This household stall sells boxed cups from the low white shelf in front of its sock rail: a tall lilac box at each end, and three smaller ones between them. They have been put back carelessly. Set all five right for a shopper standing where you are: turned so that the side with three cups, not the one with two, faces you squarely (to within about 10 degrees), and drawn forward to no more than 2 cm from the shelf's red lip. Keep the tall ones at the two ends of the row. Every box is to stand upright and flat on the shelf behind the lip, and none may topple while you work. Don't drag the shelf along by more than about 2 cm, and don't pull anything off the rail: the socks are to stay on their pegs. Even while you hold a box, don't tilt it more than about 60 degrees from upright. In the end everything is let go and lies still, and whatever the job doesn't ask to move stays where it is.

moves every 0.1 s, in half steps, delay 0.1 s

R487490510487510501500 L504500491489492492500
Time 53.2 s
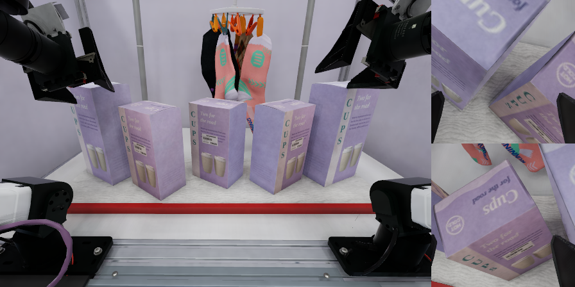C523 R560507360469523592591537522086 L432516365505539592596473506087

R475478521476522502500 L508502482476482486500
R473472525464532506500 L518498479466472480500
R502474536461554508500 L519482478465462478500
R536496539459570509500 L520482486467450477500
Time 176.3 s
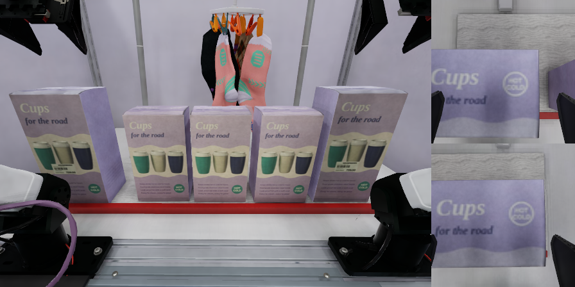C523 R578495358501558581600499499086 L425495361501557582600500499086

hold
hold
hold
hold
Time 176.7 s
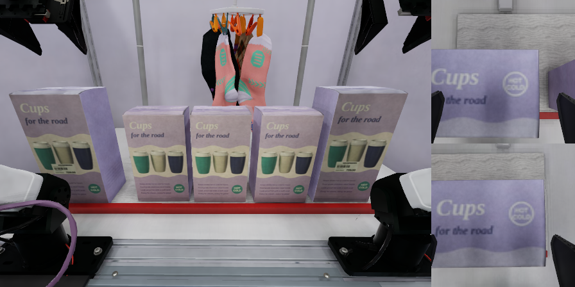C523 R578495358501558581600499499086 L425495361501557582600500499086

done
